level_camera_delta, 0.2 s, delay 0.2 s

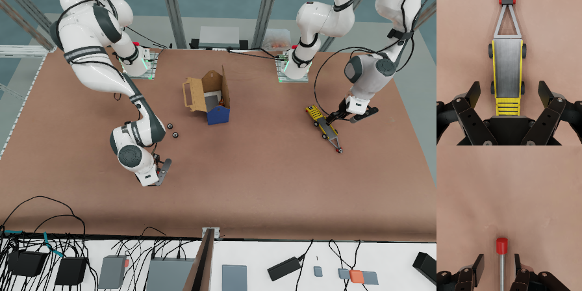R -322 860 155, -13 99 5, -36 0 -93, 43. L 638 831 418, 8 99 -14, -92 2 -39, 89. Camera 932, 1 95 32, 100 -1 0

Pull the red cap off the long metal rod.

R499499502500500500499 L501519505498501502500
